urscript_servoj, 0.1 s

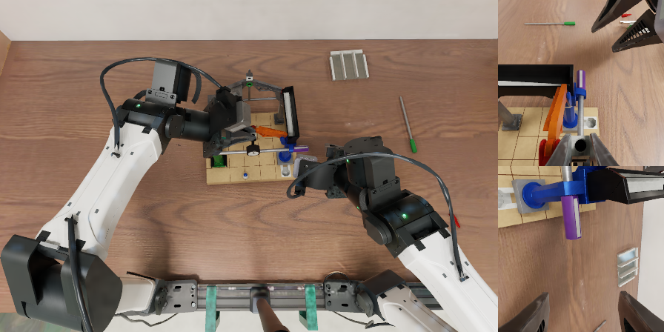R joints 27 60 45 -31 8 -70, 293 -144 185, 70 16 -70, 71 -6 70, 44. L joints -16 92 75 -43 56 56, 324 28 231, 7 -87 -49, -100 -8 0, 12. Camera 62 32 784, 33 -1 -94, 0 -100 0
servoj([0.4664, 1.0392, 0.7860, -0.5326, 0.1361, -1.2135]) # right
rq_move(134) # right
servoj([-0.2821, 1.6128, 1.3088, -0.7576, 0.9790, 0.9772]) # left
rq_move(222) # left

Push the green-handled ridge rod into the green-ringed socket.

servoj([0.3560, 1.0531, 0.7519, -0.4923, 0.0677, -1.1616]) # right
rq_move(255) # left
